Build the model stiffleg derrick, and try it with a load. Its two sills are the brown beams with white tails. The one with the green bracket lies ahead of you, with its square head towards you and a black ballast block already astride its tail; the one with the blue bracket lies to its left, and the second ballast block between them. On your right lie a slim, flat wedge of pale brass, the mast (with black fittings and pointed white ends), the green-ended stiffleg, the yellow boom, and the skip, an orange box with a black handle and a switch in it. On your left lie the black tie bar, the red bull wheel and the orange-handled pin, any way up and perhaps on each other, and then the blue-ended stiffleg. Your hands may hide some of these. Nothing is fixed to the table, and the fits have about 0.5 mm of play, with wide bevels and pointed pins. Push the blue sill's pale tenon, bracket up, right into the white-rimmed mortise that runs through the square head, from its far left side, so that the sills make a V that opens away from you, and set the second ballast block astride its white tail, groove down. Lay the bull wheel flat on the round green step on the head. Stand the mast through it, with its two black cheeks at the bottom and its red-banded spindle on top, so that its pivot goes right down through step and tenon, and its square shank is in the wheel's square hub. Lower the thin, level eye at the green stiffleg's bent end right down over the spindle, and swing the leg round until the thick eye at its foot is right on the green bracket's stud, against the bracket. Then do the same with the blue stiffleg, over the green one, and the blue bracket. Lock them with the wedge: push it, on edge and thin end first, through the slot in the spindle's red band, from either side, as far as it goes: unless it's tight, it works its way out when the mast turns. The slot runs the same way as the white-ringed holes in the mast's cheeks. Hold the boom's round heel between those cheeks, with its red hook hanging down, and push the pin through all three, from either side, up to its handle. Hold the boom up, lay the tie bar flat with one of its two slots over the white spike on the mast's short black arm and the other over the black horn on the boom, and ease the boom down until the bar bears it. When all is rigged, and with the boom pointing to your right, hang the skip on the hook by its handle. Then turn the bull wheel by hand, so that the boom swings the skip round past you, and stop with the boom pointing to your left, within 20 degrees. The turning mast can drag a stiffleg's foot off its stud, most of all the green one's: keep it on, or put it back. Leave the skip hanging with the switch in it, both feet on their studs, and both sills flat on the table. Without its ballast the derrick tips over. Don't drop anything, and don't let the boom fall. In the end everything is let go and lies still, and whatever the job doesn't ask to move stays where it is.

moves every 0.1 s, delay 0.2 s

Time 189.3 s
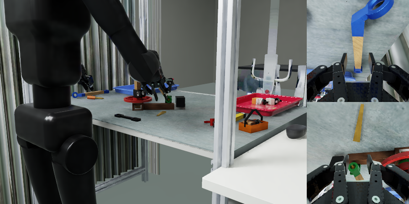C511 R510558566519586548404507527040e495511479 L408560678534584541580497441044e375464615

R502504500491507508500e530474517
R508502498492505504500
R507501499493505504500
R504503498492506506500
R506503498492506505500
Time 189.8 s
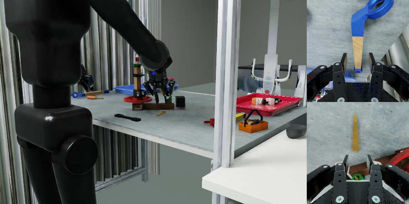C511 R510562564511595530408497540040e503504487 L408560678534584541580497441044e375464615

R505501500496503502500
R503499502
Re505494502
Re504494502
R503498501
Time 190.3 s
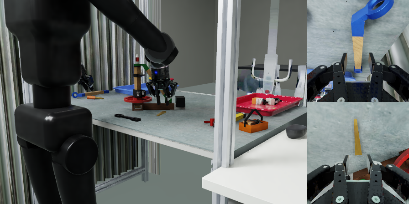C511 R510563564507597523411495545040e506499491 L408560678534584541580497441044e375464615

R501498501
hold
hold
hold
hold
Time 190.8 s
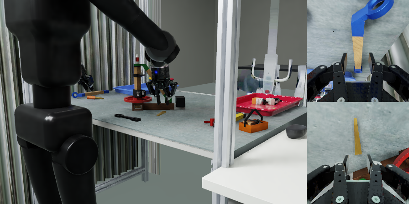C511 R511562564508597523411496545040e507498491 L408560678534584541580497441044e376465615

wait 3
L503509504
L506519507500501500500
L506521505
L504518504
L502510502500500500460
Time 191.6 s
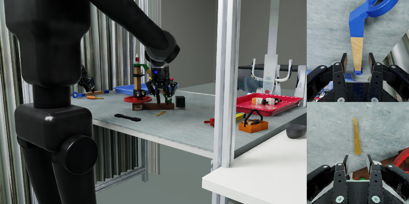C511 R511562564508597523411496545040e507498491 L410565680535584541580497440044e379470613

L501505498500500500460
L500501500500500500471
L500500500500500500482
L500500500500500500482
L500500500500500500482
